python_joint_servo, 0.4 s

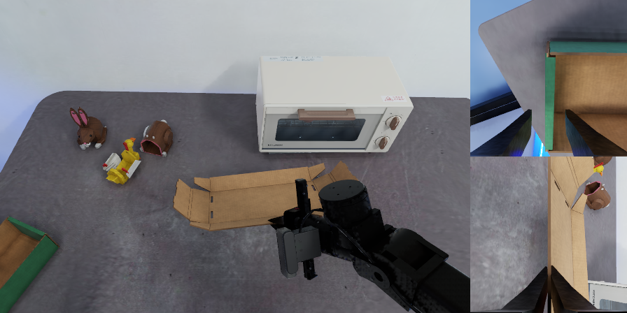R joints 33 66 50 -22 -11 -73, 283 -86 184, 51 59 -63, 72 11 69, 2. L joints 60 93 69 -67 2 -6, 141 538 97, -1 -1 -100, 92 -39 0, 30. Camera 3 -5 739, 62 -1 -79, -1 -100 1
right.servo_j([0.577, 1.160, 0.872, -0.387, -0.194, -1.283])
right.gripper.move(0.002)
left.servo_j([1.045, 1.620, 1.207, -1.178, 0.035, -0.112])
left.gripper.move(0.030)

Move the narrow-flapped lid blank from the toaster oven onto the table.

right.servo_j([0.766, 1.110, 0.682, -0.177, -0.095, -1.177])
right.gripper.move(0.000)
left.servo_j([1.007, 1.593, 1.181, -1.184, 0.055, -0.055])
left.gripper.move(0.000)
